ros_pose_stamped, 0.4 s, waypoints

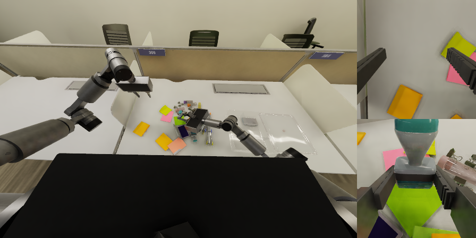R 537 -6 59, 48 76 -44, 85 -53 1, 37. L 616 232 171, 33 0 -94, 0 -100 0, 68. Base. Head 0 58. Camera 145 0 637, 54 1 -84, 2 -100 0
right_pose: {position: {x: 0.5367, y: -0.0065, z: 0.0592}, orientation: {x: -0.740, y: -0.414, z: -0.466, w: 0.254}}
right_gripper: {position: 0.0368}
left_pose: {position: {x: 0.6155, y: 0.2316, z: 0.1708}, orientation: {x: 0.986, y: -0.002, z: 0.170, w: 0.001}}
left_gripper: {position: 0.0678}
base: {forward: 0.0000, left: 0.0000, turn_left: 0.000}
head: {pan: 0.000, tilt: 1.011}

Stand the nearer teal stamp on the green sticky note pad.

right_pose: {position: {x: 0.5377, y: -0.0059, z: 0.0326}, orientation: {x: -0.739, y: -0.414, z: -0.468, w: 0.252}}
right_gripper: {position: 0.0258}
left_pose: {position: {x: 0.6154, y: 0.2319, z: 0.1707}, orientation: {x: 0.986, y: -0.002, z: 0.169, w: 0.001}}
left_gripper: {position: 0.0682}
head: {pan: 0.000, tilt: 1.008}
